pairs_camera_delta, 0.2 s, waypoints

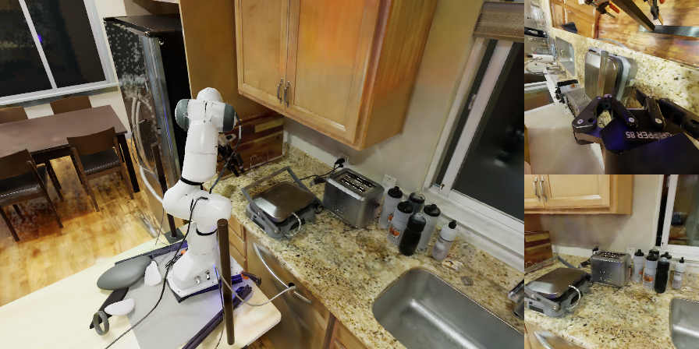R -115 -6 1570, 54 84 2, -57 35 75, 49. Camera 1060, 0 -84 -55

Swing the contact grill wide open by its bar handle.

position x=+25 y=-7 z=-2 rotation rx=-2.9 ry=+4.8 rz=+1.2 grip=+1
